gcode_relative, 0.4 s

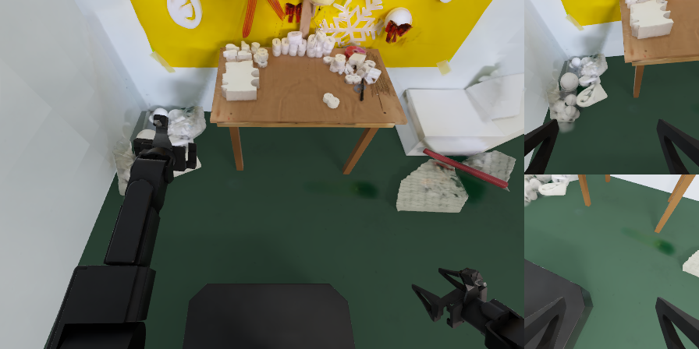R 279 -401 90, 67 31 -67, 42 -91 0, 88. L 609 271 217, 84 8 -54, 0 -99 -15, 99. Base. Camera 219 25 735, 50 0 -87, 0 -100 0

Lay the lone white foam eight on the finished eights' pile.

T1 G91 G1 X0.0 Y0.0 Z0.0 A0.0 B0.0 C0.0 S87.6
M100 (base) 18.1 0.0 0.2
